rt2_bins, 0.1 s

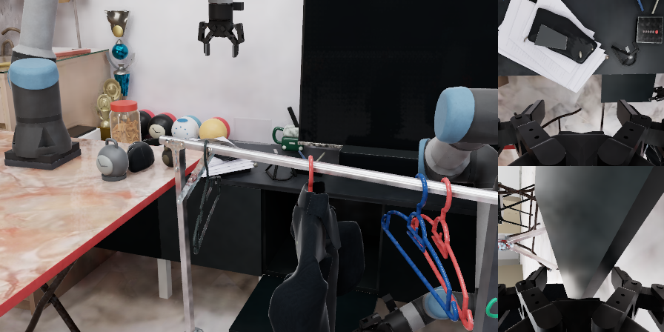R 158 -247 200, -36 81 -47, 29 -38 -88, 78. L 466 252 964, 0 1 -100, -9 -100 -1, 85. Camera -1286 -336 1213, 91 26 -32, 27 -96 0

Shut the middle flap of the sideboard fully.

0 128 128 131 128 131 127 21 128 128 128 128 128 128 0
